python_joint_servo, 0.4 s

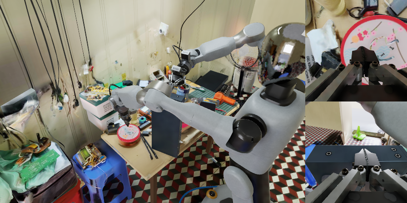R joints -121 -65 81 87 106 15 -56, 423 160 426, -27 92 -27, 96 29 3, 1. L joints 139 71 -57 -47 -66 -7 53, 682 241 83, 14 -22 -96, -99 3 -15, 3. Camera -186 832 1023, 59 -55 -59, -68 -73 0
right.servo_j([-2.105, -1.142, 1.420, 1.513, 1.842, 0.255, -0.976])
right.gripper.move(0.001)
left.servo_j([2.419, 1.240, -1.002, -0.813, -1.159, -0.115, 0.926])
left.gripper.move(0.003)

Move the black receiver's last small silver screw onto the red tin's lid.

right.servo_j([-2.102, -1.149, 1.405, 1.516, 1.834, 0.233, -0.976])
right.gripper.move(0.002)
left.servo_j([2.431, 1.241, -1.003, -0.807, -1.161, -0.121, 0.919])
left.gripper.move(0.000)
